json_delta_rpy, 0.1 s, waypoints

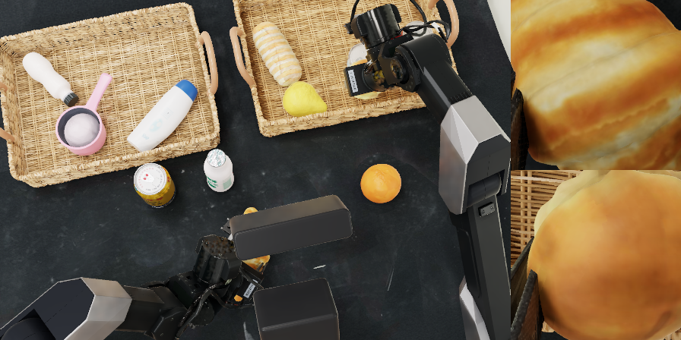R 495 -247 84, 33 2 -94, 3 -100 -1, 65. L 244 35 43, 44 -47 -76, -73 -68 0, 67. Camera 72 59 1142, 28 -7 -96, -23 -97 0

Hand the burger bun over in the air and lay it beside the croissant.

{"right": {"position": {"x": 0.1, "y": 0.1, "z": 1.0}, "grip": 0.26}, "left": {"position": {"x": 1.4, "y": 11.9, "z": -15.1}, "rotation": {"roll": -0.1, "pitch": 0.0, "yaw": -0.3}, "grip": 0.30}}
